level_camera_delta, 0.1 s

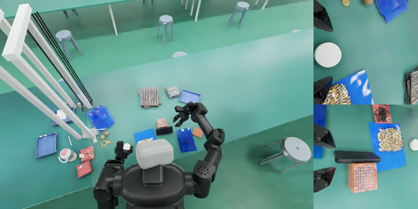R 160 1251 598, -49 85 -18, -20 9 98, 40. L -271 1317 421, -1 71 70, 100 0 1, 92. Camera 1375, 0 84 54, 100 0 0

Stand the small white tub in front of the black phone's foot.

R500500500500500500501 L501500501500500499501
